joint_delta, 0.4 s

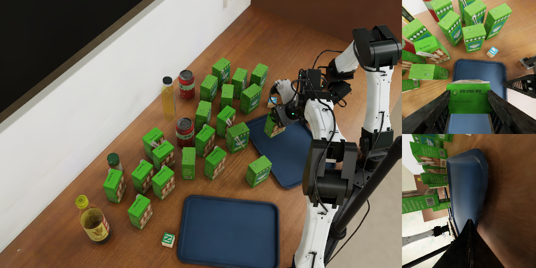R joints -45 125 57 -58 -56 -43, 251 -304 20, 34 81 -48, -17 -44 -88, 0. L joints -61 122 102 -41 -21 -31, 308 -177 149, 53 -22 -82, -41 -91 -1, 53. Camera 78 580 1101, 33 -47 -82, -82 -58 0

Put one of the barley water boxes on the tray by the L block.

R497499494509542505500 L462693796435508522478
